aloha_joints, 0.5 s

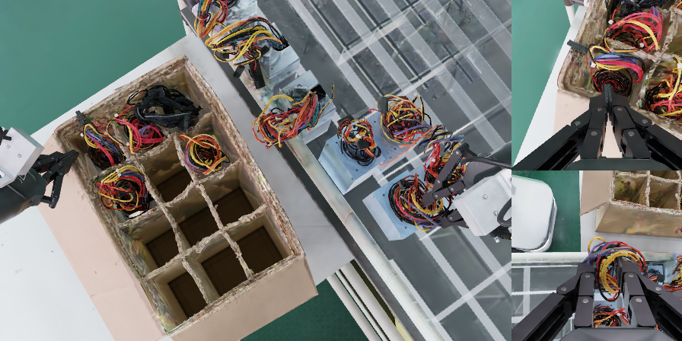R joints 13 38 -16 66 -12 -91 -44, 245 -318 466, 3 54 -84, 98 15 13, 19. L joints -100 60 51 -36 82 72 -18, 571 113 293, 30 -60 -74, -89 -45 0, 0. Camera 233 -63 1305, 19 -9 -98, -42 -91 0
[-1.746, 1.042, 0.884, -0.628, 1.429, 1.259, -0.310, 0.00, 0.232, 0.663, -0.273, 1.145, -0.208, -1.586, -0.764, 0.20]

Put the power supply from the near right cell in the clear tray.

[-1.749, 1.046, 0.888, -0.621, 1.432, 1.262, -0.308, 0.00, 0.219, 0.670, -0.309, 1.162, -0.166, -1.549, -0.812, 0.00]
